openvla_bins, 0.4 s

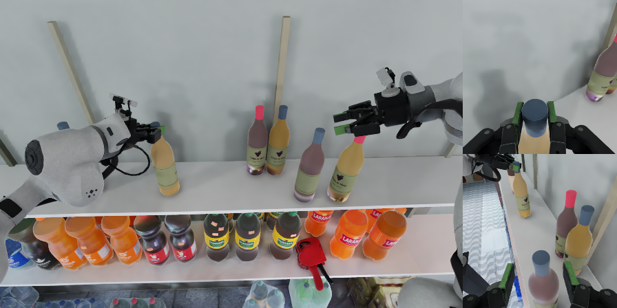R 302 -85 709, -87 19 45, 26 -59 76, 60. L -235 -81 781, 46 -27 85, 88 29 -39, 29. Camera 710, -1 -77 -64

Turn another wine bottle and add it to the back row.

128 128 129 130 128 127 179 127 128 128 129 167 162 0
